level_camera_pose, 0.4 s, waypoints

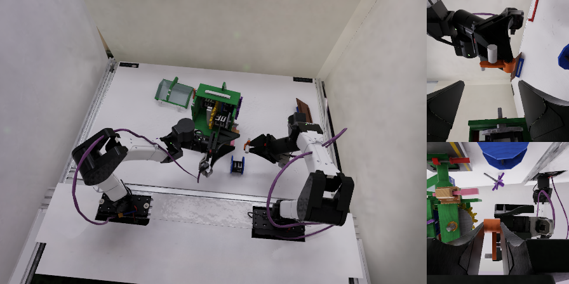R 153 756 375, -72 69 10, -20 -7 -98, 23. L 88 721 375, 97 7 -21, -9 99 -7, 83. Camera 922, 2 88 47, 100 -2 0
R538689344428569510480493402023 L522680344597507479491599493083

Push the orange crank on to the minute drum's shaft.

R537687343425565509479490403000 L522680344598507479491599493084
